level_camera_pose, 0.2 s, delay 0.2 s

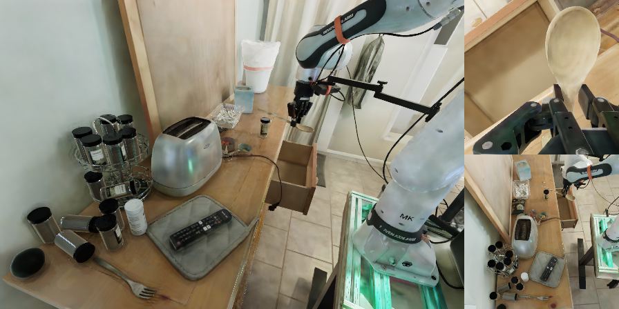R 279 379 840, -6 99 -10, -79 -11 -61, 24. Camera 795, 3 54 84, 100 -5 0
R570595460494599490421489439024

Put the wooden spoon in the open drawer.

R577598462495600495403494476000
